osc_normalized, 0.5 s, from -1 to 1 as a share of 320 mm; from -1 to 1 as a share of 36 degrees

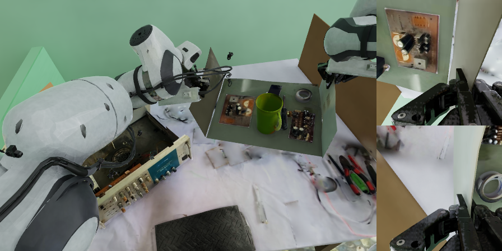R 594 -486 290, 13 -4 -99, 39 92 2, 7. L 631 -38 298, 26 -41 -88, 33 89 -31, 4. Camera 7 13 874, 64 1 -76, -10 -99 -10

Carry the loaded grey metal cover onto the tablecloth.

[0.024, -0.128, -0.188, -0.002, 0.003, 0.035, 1.00, -0.013, -0.123, -0.187, 0.001, 0.002, 0.047, 1.00]
